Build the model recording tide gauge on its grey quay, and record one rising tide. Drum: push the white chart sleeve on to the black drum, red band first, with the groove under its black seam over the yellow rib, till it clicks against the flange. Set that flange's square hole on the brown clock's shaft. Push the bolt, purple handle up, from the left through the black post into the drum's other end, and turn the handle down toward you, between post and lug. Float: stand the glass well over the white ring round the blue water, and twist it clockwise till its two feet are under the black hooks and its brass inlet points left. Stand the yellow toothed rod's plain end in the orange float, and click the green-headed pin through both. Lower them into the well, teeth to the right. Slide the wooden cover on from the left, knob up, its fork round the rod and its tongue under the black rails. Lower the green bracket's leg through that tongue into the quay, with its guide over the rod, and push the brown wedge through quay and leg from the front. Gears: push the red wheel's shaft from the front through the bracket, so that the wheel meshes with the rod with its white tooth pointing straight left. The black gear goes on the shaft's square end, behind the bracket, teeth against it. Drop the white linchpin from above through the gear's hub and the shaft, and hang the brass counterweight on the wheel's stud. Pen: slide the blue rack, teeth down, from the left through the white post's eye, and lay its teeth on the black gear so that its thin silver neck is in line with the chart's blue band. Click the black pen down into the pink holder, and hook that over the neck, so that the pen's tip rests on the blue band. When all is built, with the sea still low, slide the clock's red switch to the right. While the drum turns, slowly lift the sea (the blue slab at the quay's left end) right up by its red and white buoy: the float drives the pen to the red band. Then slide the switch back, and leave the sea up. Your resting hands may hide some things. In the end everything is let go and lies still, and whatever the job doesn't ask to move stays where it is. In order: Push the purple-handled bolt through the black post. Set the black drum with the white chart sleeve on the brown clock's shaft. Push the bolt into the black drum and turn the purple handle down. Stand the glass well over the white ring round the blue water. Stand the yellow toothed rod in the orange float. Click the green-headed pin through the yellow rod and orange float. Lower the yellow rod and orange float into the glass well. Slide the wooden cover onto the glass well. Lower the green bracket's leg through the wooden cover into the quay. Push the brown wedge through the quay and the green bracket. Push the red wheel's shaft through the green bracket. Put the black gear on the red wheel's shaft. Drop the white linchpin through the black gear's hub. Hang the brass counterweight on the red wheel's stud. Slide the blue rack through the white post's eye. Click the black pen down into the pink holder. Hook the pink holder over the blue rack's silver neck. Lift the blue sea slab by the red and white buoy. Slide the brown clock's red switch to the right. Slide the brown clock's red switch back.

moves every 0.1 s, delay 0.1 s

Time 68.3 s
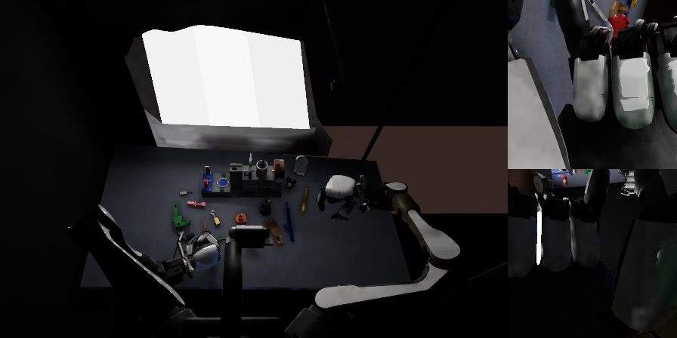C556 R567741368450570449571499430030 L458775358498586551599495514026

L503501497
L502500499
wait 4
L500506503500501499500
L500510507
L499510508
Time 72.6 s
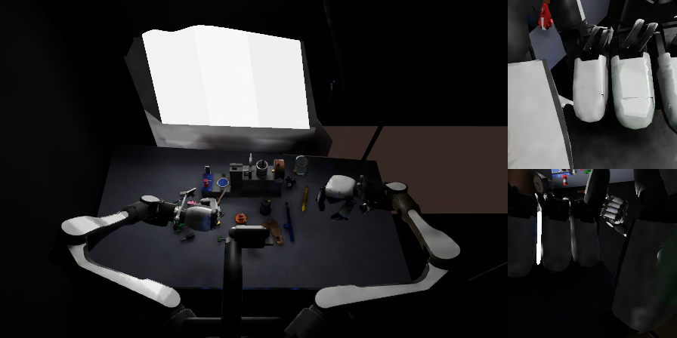C556 R567741368450570449571499430030 L470750380535589529588480457010

L533436510511517502494
L523456503509511499494
L513478498506507497494
L504496495502504500494
L501500494501504501494
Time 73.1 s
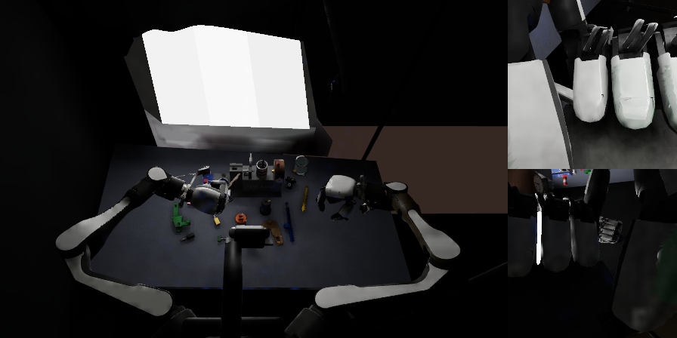C556 R567741368450570449571499430030 L480732385537588531581486443010

L501499494501503500494
L501498495501503500494
L500499496
L501499497
L501500498
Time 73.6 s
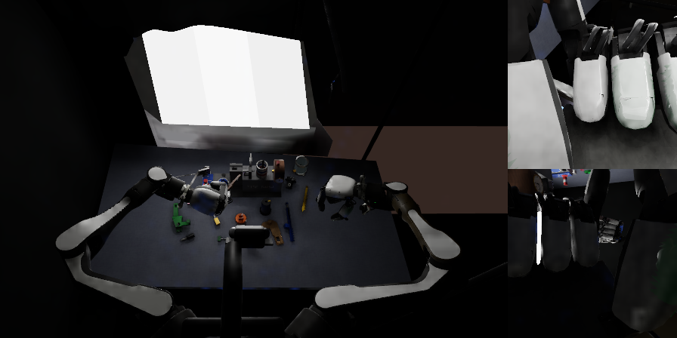C556 R567741368450570449571499430030 L480732384537588530580487441010

hold
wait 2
L500509503503500504494
L501519507506500509494
L503530512510500515494
L506536513512501518494
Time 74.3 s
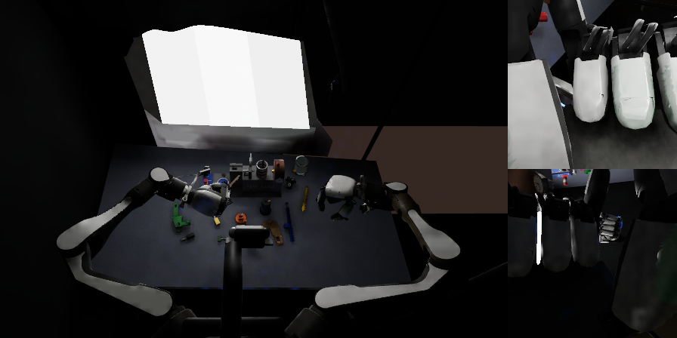C556 R567741368450570449571499430030 L479736386529588537580498440010

L508537513514503518494
L509535513516504517494
L509529511514504514494
L509523508512504512494
L507516509508503508494
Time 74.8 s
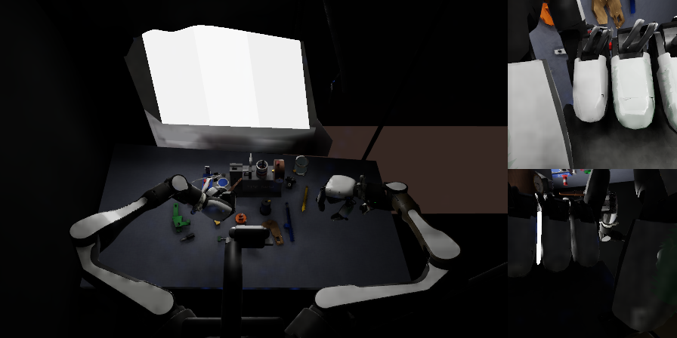C556 R567741368450570449571499430030 L480752393506581558573536442010

L506511510505503504494
L504506507
L500503504
L500502501
hold
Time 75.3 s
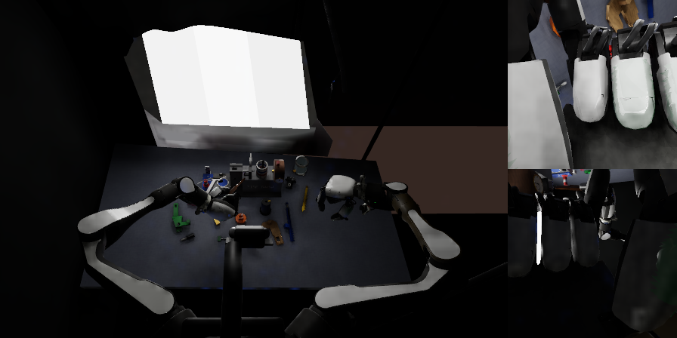C556 R567741368450570449571499430030 L482755396504578563569544442010

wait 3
L501500504
L503499506
L504498507
L504498504
L502501503
L500504503499501500494
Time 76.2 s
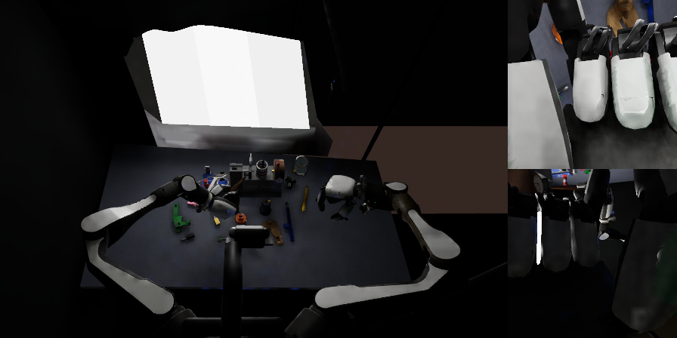C556 R567741368450570449571499430030 L483755398503577563569544442010

L500502506
L501500507
L502498505
L502498505
L501499505
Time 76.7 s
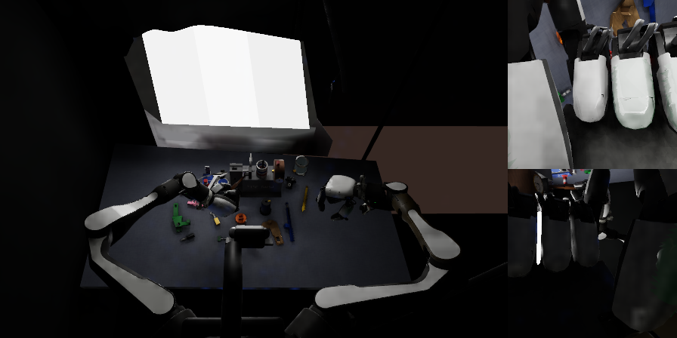C556 R567741368450570449571499430030 L483756400503578563568544442010

L501499506
L501499506
L501498506
L501497506
L501496505
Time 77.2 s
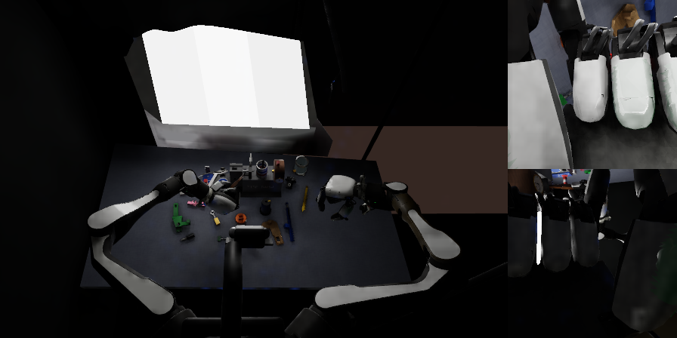C556 R567741368450570449571499430030 L483756402503578562568544441010

L501495505
L501495505
L501495504
L501495504
L500496504
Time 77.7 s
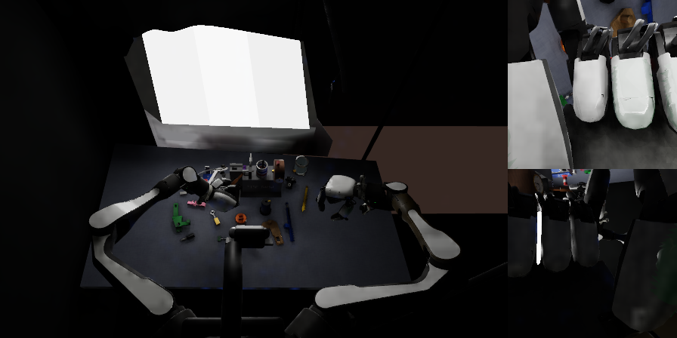C556 R567741368450570449571499430030 L483755404504578562568544441010

L500496504
L500497504
L501496505
L501496506
L500496507
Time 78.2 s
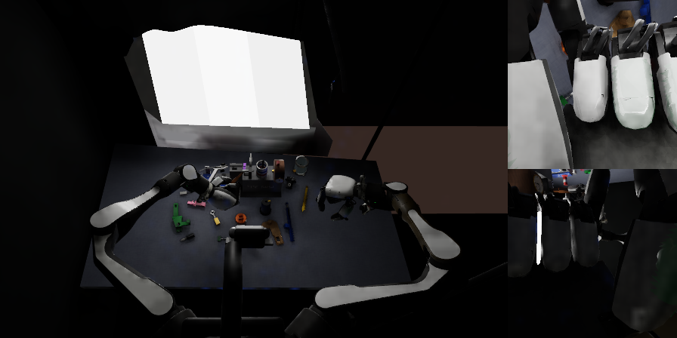C556 R567741368450570449571499430030 L483754406504578562568544441010

L500496507
L500496508
L501495508
L501495507
L501494506
